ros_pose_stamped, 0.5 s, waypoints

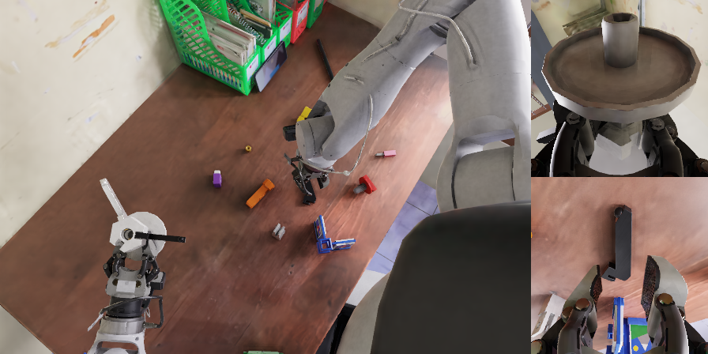R 228 -357 46, 0 0 -100, -84 -55 0, 39. L 513 -65 223, 24 -96 16, 96 26 10, 28. Camera 229 -14 903, 12 -34 -93, -94 -34 0
right_pose: {position: {x: 0.2280, y: -0.3566, z: 0.0462}, orientation: {x: -0.880, y: 0.475, z: 0.000, w: 0.002}}
right_gripper: {position: 0.0385}
left_pose: {position: {x: 0.5132, y: -0.0648, z: 0.2234}, orientation: {x: 0.425, y: 0.489, z: -0.436, w: 0.624}}
left_gripper: {position: 0.0284}

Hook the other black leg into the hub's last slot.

right_pose: {position: {x: 0.2265, y: -0.3575, z: 0.0149}, orientation: {x: -0.881, y: 0.474, z: 0.001, w: -0.001}}
right_gripper: {position: 0.0396}
left_pose: {position: {x: 0.5132, y: -0.0648, z: 0.2235}, orientation: {x: 0.425, y: 0.489, z: -0.436, w: 0.625}}
left_gripper: {position: 0.0000}
